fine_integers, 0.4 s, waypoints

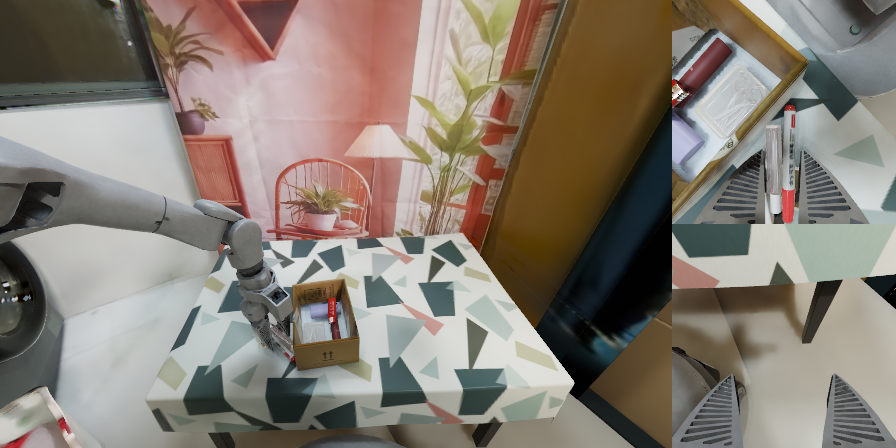R 242 -359 -182, 51 -1 -86, 0 -100 1, 119. L 485 191 23, -3 -12 -99, -77 64 -6, 45. Base. Camera 41 24 661, 85 2 -53, 1 -100 -1
24158,-35858,-18185,30239,-12,8281,11896,48455,19087,2256,12976,-27689,1518,4530,0,0,0

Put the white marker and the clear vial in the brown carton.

24144,-35765,-18181,30238,-6,8280,11896,48522,18908,2262,13002,-27773,1550,2093,0,0,-5
